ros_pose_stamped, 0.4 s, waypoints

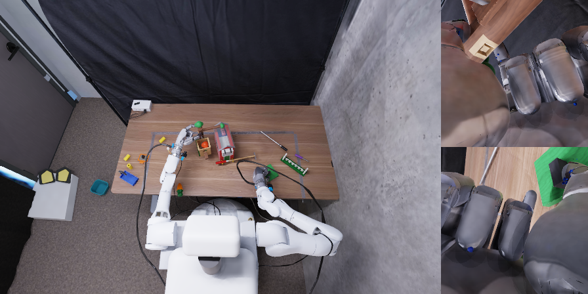R 418 -297 66, 47 -72 -50, -85 -51 -7, 38, tips -59 -138 235, -56 -186 235, -28 -145 135, -6 -146 132, 13 -153 122. L 620 118 255, 27 -96 -13, 96 28 -6, 30, tips -70 147 217, -71 188 219, -37 152 123, -16 154 122, 3 162 113. Camera -103 -32 1455, 46 2 -89, 1 -100 -2
right_pose: {position: {x: 0.4182, y: -0.2968, z: 0.0656}, orientation: {x: 0.746, y: -0.440, z: 0.449, w: 0.221}}
right_gripper: {position: 0.0380}
right_thumb: {thumb_x: -0.0595, thumb_y: -0.1384, thumb_z: 0.2348}
right_index: {index_x: -0.0563, index_y: -0.1861, index_z: 0.2353}
right_middle: {middle_x: -0.0278, middle_y: -0.1451, middle_z: 0.1353}
right_ring: {ring_x: -0.0063, ring_y: -0.1464, ring_z: 0.1316}
right_little: {little_x: 0.0128, little_y: -0.1527, little_z: 0.1225}
left_pose: {position: {x: 0.6196, y: 0.1176, z: 0.2545}, orientation: {x: 0.436, y: 0.611, z: -0.414, w: 0.515}}
left_gripper: {position: 0.0305}
left_thumb: {thumb_x: -0.0700, thumb_y: 0.1474, thumb_z: 0.2172}
left_index: {index_x: -0.0709, index_y: 0.1882, index_z: 0.2187}
left_middle: {middle_x: -0.0366, middle_y: 0.1517, middle_z: 0.1232}
left_ring: {ring_x: -0.0158, ring_y: 0.1543, ring_z: 0.1216}
left_little: {little_x: 0.0033, little_y: 0.1617, little_z: 0.1134}

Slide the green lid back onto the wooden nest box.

right_pose: {position: {x: 0.4183, y: -0.2968, z: 0.0657}, orientation: {x: 0.746, y: -0.440, z: 0.448, w: 0.221}}
right_gripper: {position: 0.0399}
right_thumb: {thumb_x: -0.0594, thumb_y: -0.1388, thumb_z: 0.2348}
left_pose: {position: {x: 0.6226, y: 0.1291, z: 0.2626}, orientation: {x: 0.442, y: 0.607, z: -0.415, w: 0.513}}
left_gripper: {position: 0.0000}
left_thumb: {thumb_x: -0.0701, thumb_y: 0.1472, thumb_z: 0.2172}
left_index: {index_x: -0.0707, index_y: 0.1877, index_z: 0.2186}
left_ring: {ring_x: -0.0159, ring_y: 0.1543, ring_z: 0.1215}
